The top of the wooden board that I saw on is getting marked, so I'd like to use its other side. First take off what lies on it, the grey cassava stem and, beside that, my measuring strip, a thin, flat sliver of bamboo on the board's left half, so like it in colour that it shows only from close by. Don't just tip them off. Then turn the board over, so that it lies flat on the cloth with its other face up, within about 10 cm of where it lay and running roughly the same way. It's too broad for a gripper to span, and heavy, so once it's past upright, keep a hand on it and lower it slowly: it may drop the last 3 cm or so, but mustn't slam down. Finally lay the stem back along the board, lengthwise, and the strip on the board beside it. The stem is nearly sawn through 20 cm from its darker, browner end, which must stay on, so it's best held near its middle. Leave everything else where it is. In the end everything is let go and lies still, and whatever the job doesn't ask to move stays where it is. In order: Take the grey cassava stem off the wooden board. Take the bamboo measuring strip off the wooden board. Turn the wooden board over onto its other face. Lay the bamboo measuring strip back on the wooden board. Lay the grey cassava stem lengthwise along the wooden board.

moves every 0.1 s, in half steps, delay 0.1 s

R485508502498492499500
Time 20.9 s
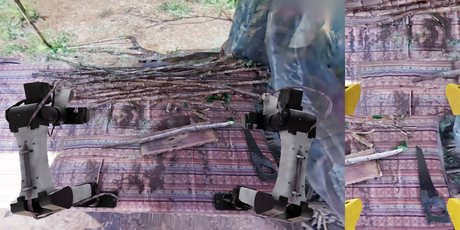C560 R590667341500588547600501498094 L402664346500586552600499500094

R469516505496484495500
R430536511492462490493
R402550516490446485493
R381562519488434481492
R375568521486428477495
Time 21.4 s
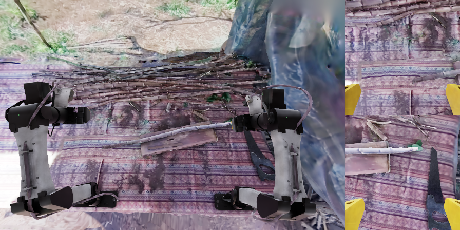C560 R573674343491591541596497527085 L402664346500586552600499500094

R373574524484426476492
R373576524484426476494
R373574524487424476492
R372574523487424476494
R371568525490422478492
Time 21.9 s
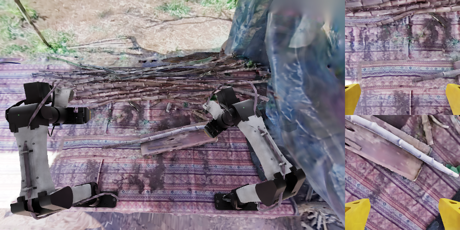C560 R545691346488597522568492573073 L402664346500586552600499500094

R366556532493420481495
R363550534494420482492
R361552533493418484494
R362558527490416482492
R365558526490416482495
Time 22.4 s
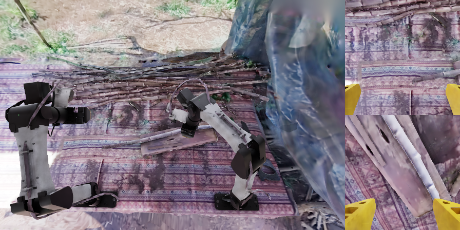C560 R516705351493600506520496598060 L402664346500586552600499500094

R378562524492424486494
R393566522495434490500
R432568515497454493500
R461572511499470497500
R483554509503484499500
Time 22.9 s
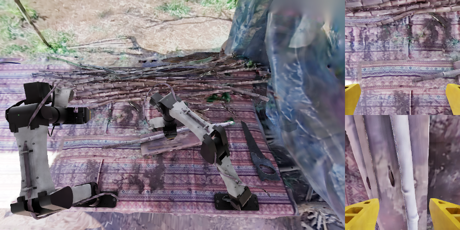C560 R497720354500600498482502598055 L402664346500586552600499500094

R495546501501490498500
R501534494498494496500
R499518495
R498508496
R497508498
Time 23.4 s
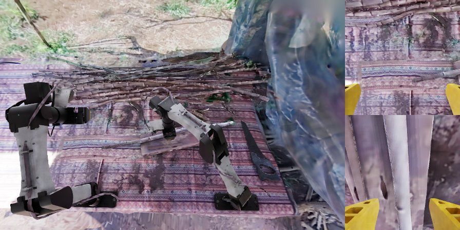C560 R497725355500600499479501598055 L402664346500586552600499500094

R497508498
R497508498
R498508496
R498506496
R498504496
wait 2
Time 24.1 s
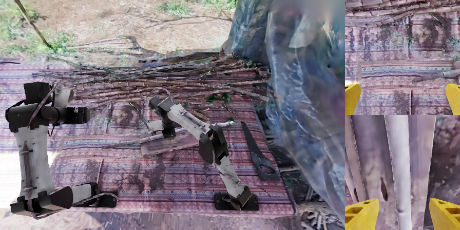C560 R496725354500600499478501598055 L402664346500586552600499500094

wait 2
R501508498
R504514498500498500500
R505514496
R505508496
R501502498502496501500
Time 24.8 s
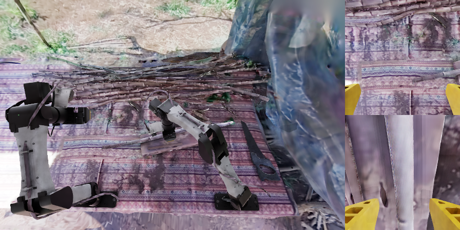C560 R497729354501600498478503597055 L402664346500586552600499500094

R501498498
R501496498
R501498498503496502500
R501494498
R501492498503496502500
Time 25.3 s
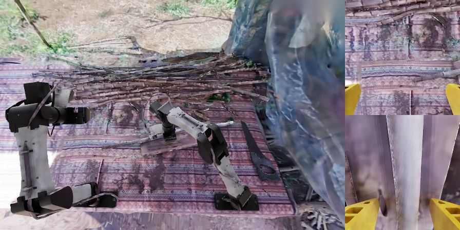C560 R497733353502600497476503597055 L402664346500586552600499500094

R500500500500500500500
hold
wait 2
R500494500500500500492
R500488500500500500492
R497488501500500500484
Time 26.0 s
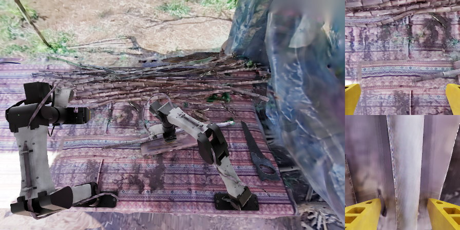C560 R497733354502600498475502597049 L402664346500586552600499500094

R497488501501500503484
R495488504501500503484
R495488504501500503484
R495488504502500504484
R493486503501500503486
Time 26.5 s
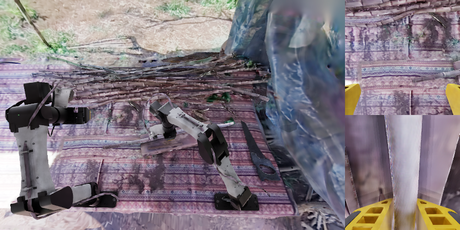C560 R498733353503600498475503597018 L402664346500586552600499500094

R493482503501500503488
R492476505502500504492
R492474505502500504492
R495472504502500504492
R493476503
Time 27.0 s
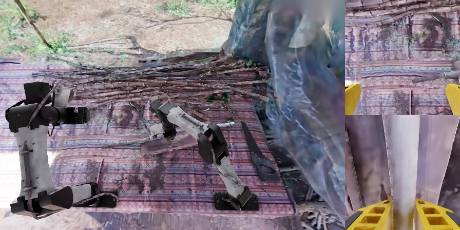C560 R498731353503600498475503597018 L402664346500586552600499500094

R493482503
R495484501
R493484503
R493484503
R493484503
R496486502
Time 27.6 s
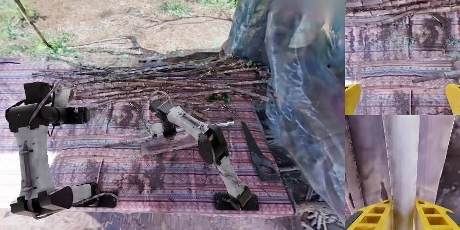C560 R498730353503600498475503597018 L402664346500586552600499500094

R497488501
R497490501
R497490501
R497490501
R497492501
R498492499
R498492499
R500494500
R500494500
R500494500
R500494500
R500494500
R500494500
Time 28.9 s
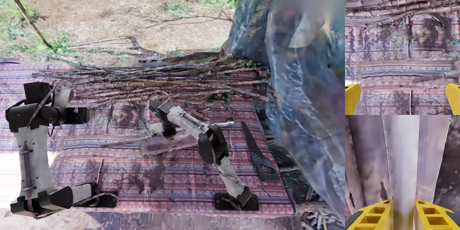C560 R497729354502600498475502597018 L402664346500586552600499500094

hold
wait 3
R503492490
R504480481
R509470447498504499490
R516470416497510498490
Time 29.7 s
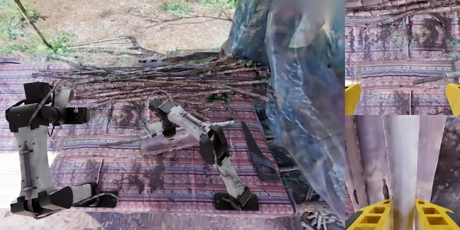C560 R497725351501600500474501597018 L402664346500586552600499500094

R521486384497518498490
R521502368498526499490
R526516359498532496490
R528520356496534495490
R529530359496536495490
